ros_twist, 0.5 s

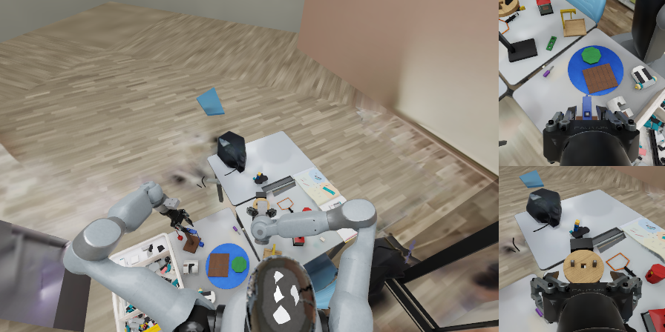R 535 15 239, 70 -3 -71, -3 -100 0, 100. L 407 363 226, -10 -41 -91, -97 23 0, 39. Camera -56 63 1292, 64 2 -77, 5 -100 1

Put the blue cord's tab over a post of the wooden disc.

right_twist: {linear: {x: 0.000, y: 0.000, z: 0.000}, angular: {x: 0.00, y: 0.00, z: 0.00}}
right_gripper: {position: 0.101}
left_twist: {linear: {x: -0.003, y: -0.010, z: -0.020}, angular: {x: 0.00, y: 0.00, z: 0.00}}
left_gripper: {position: 0.038}
